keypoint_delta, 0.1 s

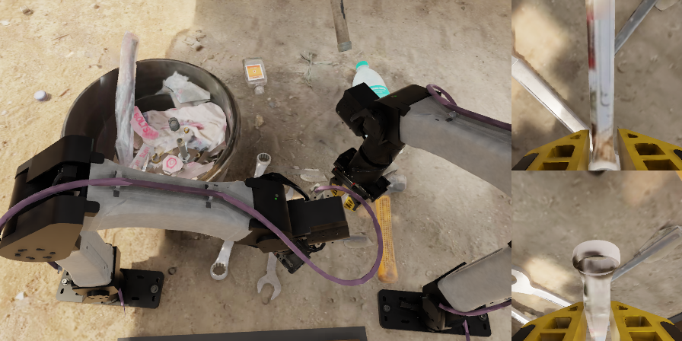R 170 647 287, -22 96 -19, 64 0 -77, 15. L 65 659 203, 22 96 19, 63 1 -78, 18. Camera 734, 0 88 48, 100 1 0

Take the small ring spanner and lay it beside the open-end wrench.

R501500500510499490492500513 L500500500489499517512499488
